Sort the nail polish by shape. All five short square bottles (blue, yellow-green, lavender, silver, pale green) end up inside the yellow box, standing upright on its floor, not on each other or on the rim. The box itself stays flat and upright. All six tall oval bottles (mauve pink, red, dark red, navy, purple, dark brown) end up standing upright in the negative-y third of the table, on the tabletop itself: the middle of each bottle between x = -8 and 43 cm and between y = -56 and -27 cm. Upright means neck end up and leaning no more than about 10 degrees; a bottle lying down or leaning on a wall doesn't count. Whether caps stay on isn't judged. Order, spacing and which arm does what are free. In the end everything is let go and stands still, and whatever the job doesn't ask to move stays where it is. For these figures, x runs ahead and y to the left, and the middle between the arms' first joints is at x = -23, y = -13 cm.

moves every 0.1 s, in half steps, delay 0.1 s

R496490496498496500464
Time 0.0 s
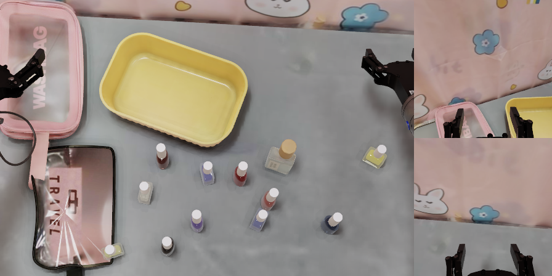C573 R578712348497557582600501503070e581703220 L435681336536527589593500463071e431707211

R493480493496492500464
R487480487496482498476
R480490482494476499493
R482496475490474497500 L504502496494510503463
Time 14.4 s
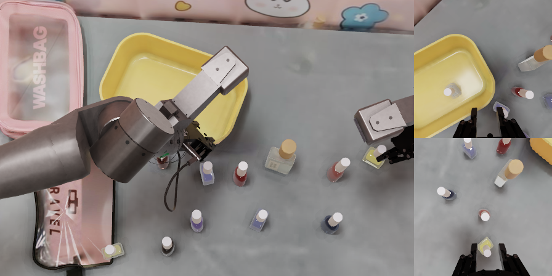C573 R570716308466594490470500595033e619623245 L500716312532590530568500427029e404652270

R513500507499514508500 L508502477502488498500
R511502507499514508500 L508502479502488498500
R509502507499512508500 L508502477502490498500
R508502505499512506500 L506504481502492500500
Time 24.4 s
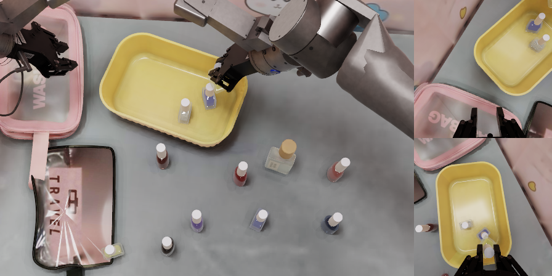C573 R504707338459588524549499587016e589634269 L444712345542588523547500412029e388634255

R443520517498512500490 L466498505500504500500
R451528516500510502490 L468500505500504500500
R463536511498508502490 L472500504500504500500e498510498
R471540509498506500490 L474500504500504500500e498510498
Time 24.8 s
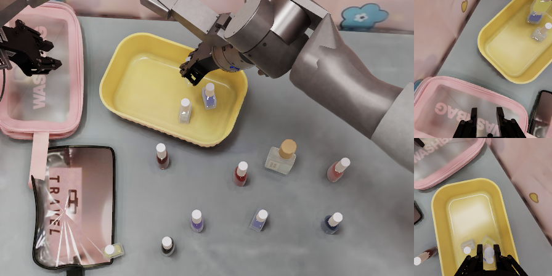C573 R493712342461588527556499583016e578639272 L438712345543588521544500410029e388634255

R480540506 L480500504
R486540503498504500490 L480500504500502500500
R494538504 L482500502
R496536502 L482500502500502502500
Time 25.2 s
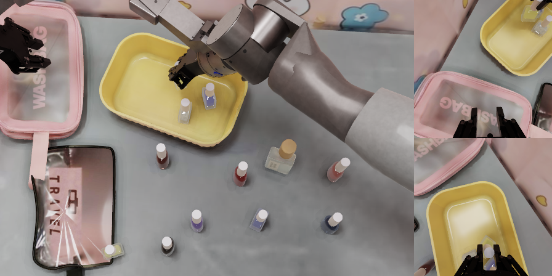C573 R489719343462588528558499582016e573644273 L434711346544588520542500409029e388635254

R500532500 L488500501
R500532498 L496500502
R500528500
R502524498
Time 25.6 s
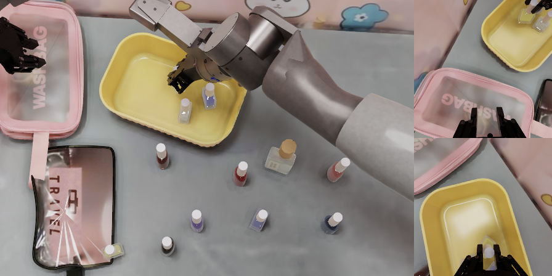C573 R488724344462588528558499581016e571646273 L432712346543588519541500409029e388635254

R502516500
R502516500
R502516500
R502516498
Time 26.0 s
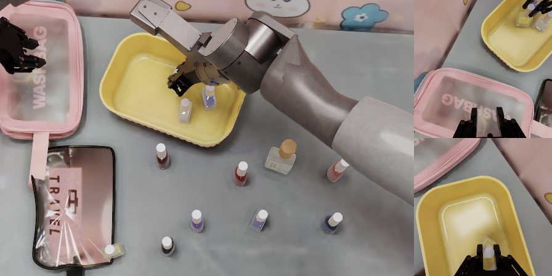C573 R488727344462588528558499581016e570648273 L432712346543588519541500409029e388635254

R502514500
R502516500
R502512500500500500515
R502508498500500500515
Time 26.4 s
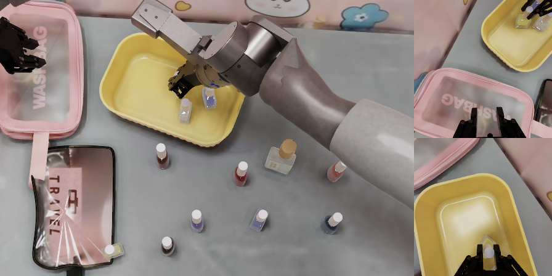C573 R488730344462588528558499581017e570649273 L432712346543588519541500409029e388635254

R502504500500500500512
R502504500
R504504500
R504504500
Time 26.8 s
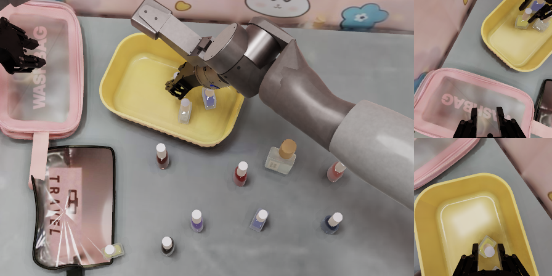C573 R488730344462588528558499581029e570649273 L432712346543588519541500409029e388635254

hold
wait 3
R500476500
R500452500
R495436488
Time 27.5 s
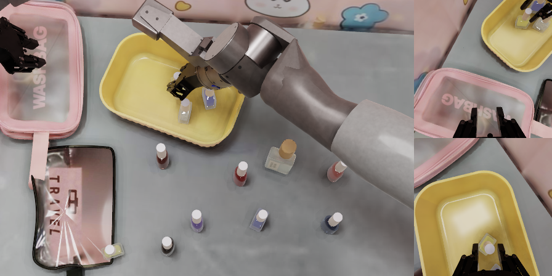C573 R489728343462588527558500581029e571649273 L432712346543588519541500409029e388635254

R492436475502496500500
R488452457500492500500
R487464447500492502500
R487478443500492502500
